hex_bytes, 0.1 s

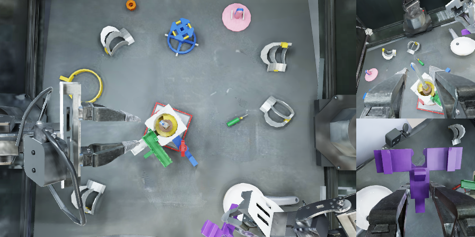R 111 528 -184, -62 72 -30, -69 -34 64, 26. L -73 401 1, 92 39 2, -8 25 -97, 30. Camera 721, 0 100 6, 100 0 0

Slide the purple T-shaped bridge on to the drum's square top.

8178657EC77B89B716FFF8988228877EC8DD8FE845
